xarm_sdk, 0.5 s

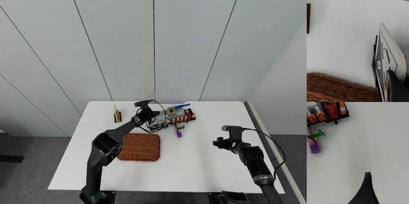R 252 -332 253, 61 -4 -79, -7 -100 0, 60. L 456 90 172, 48 11 -87, 26 -96 2, 4. Camera -60 24 955, 63 2 -77, 1 -100 -2
right.set_servo_cartesian([252.4, -331.6, 253.3, -180.0, -37.9, -3.9])
right.set_gripper_position(509)
left.set_servo_cartesian([455.9, 90.2, 171.8, 178.4, -29.5, 16.0])
left.set_gripper_position(38)

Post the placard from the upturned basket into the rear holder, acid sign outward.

right.set_gripper_position(508)
left.set_servo_cartesian([455.7, 87.9, 160.1, 179.5, -29.4, 14.9])
left.set_gripper_position(0)
